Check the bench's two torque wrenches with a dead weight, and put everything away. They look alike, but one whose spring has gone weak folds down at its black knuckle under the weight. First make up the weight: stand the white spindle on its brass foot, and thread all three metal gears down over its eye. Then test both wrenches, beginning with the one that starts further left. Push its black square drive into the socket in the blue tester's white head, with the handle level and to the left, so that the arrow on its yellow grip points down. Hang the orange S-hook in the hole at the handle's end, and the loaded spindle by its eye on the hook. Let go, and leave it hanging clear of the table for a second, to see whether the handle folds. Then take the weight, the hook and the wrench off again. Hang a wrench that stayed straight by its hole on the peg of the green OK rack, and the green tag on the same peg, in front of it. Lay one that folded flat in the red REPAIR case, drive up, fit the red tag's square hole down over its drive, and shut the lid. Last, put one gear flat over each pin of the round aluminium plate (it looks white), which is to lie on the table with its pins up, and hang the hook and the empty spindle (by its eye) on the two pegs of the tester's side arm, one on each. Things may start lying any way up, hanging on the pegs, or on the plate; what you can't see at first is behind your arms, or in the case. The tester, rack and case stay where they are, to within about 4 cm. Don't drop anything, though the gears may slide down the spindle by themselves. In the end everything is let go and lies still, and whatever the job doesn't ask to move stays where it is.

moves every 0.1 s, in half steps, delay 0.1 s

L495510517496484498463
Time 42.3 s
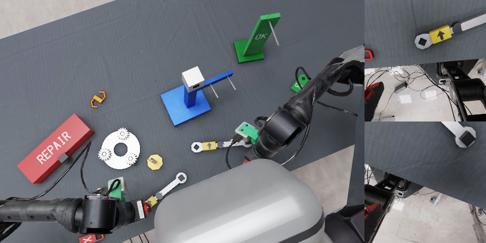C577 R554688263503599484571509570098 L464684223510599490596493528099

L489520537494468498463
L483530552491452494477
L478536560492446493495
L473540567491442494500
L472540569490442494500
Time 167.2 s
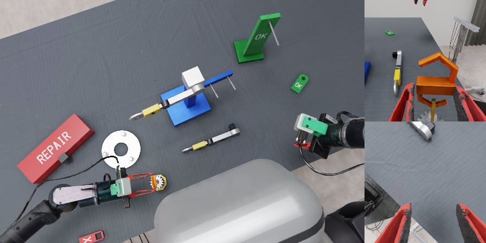C577 R581677277465593514539501592040 L480685245597519518519499402036

L508520490
L505520489
L503518488
L502518490
L502518490
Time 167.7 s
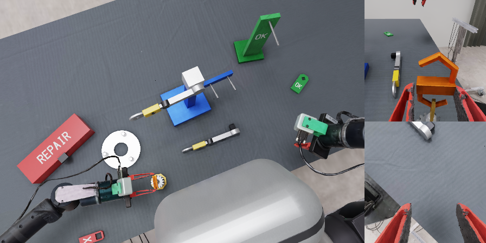C577 R581677277465593514539501592040 L480685245597518517518498402036

L502518490
L504514491
L502508496
L501506498
hold
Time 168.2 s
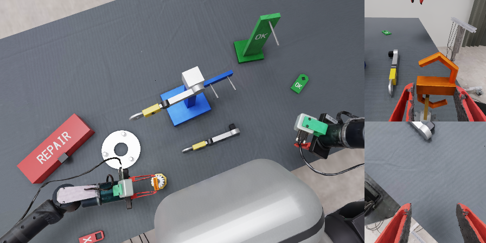C577 R581677277465593514539501592040 L481687244597518516517497402036

hold
hold
hold
R471492508499488502500
R443484513497476501500
R408474523499464502500
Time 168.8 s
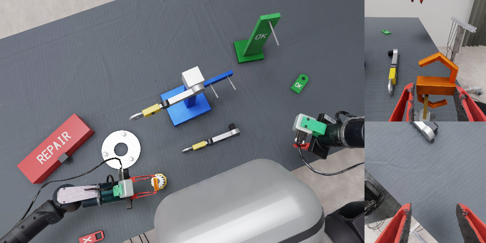C577 R577677277464593510534503594040 L481687244597518516517497402036

R388468526499456502500
R378462524500452500500
R377460521502452496500
R378458519502454494500
R377458517503458493500
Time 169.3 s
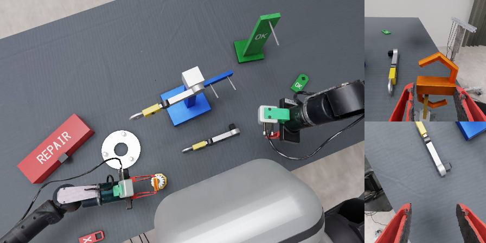C577 R554670282464593496505506600040 L481687244597518516517497402036

R377458515506462491500
R378460513506464490500
R379460511507468488500
R380460509507472488500
R379460505509474489500
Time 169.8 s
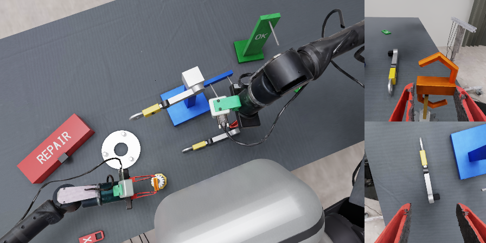C577 R527661287473596490479504598040 L481687244597518516517497402036

R379460505510476487500
R379464505510478487500
R377466504509480489500
R383472502509484489500
R386478503509486489500
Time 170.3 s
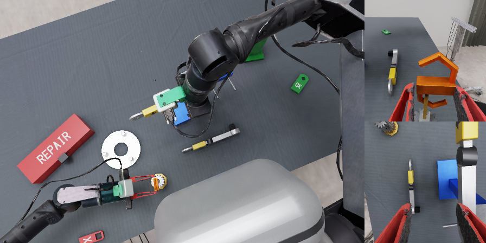C577 R499652291484598493464501593040 L481687244597518516517497402036

R403484499506488490500
R420488495505492493500
R455494493503494497500
R483498493
hold
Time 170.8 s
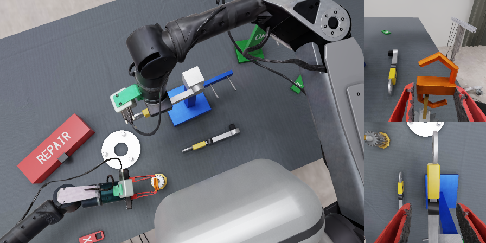C577 R480649292489599496458499591040 L481687244597518516517497402036

hold
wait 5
R497518501
R495538502
R494556500
R493566495496500498500
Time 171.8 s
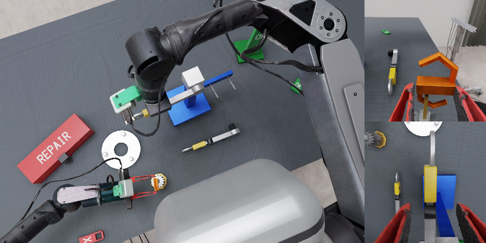C577 R480654294489599498458497591040 L481687244597518516517497402036

R495560491
R495552491
R497530492496500498460
R499514493496500498460
R500506496498500499475
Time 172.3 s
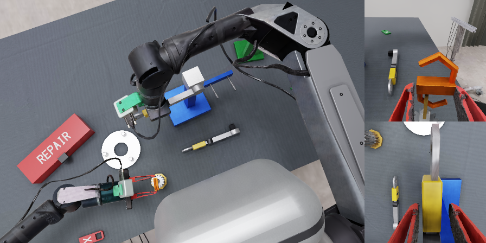C577 R479663293490599496457500591020 L481687244597518516517497402036

R498504499499502502485
R498502499499500502485
R498502499500500500485
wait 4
R500500500499500502490
R500498500
R499496502498502504490
R497494501498500506490
R498492499498500506490
R496492498498500506490
R496492498498500506490
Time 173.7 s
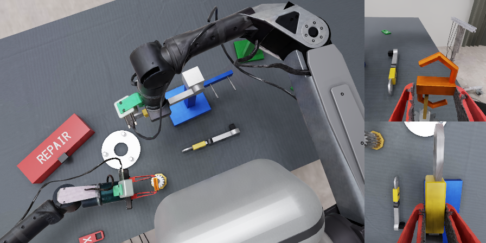C577 R479662293488599495458500591015 L481687244597518516517497402036

R497490497498500506490
R499490497498500506490
R499490497496500505490
R499492497
R499494497
